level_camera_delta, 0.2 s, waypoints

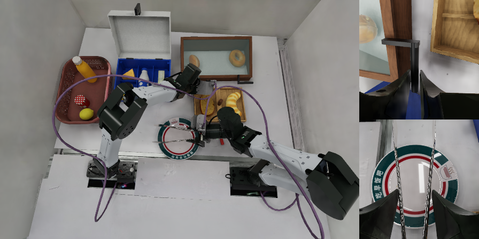R 52 732 175, -91 40 6, 7 0 100, 51. L 53 795 449, 39 75 53, 2 56 -82, 11. Camera 839, 1 95 31, 100 -2 0

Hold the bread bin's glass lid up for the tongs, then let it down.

R499499501500500500497 L512503503501502496494
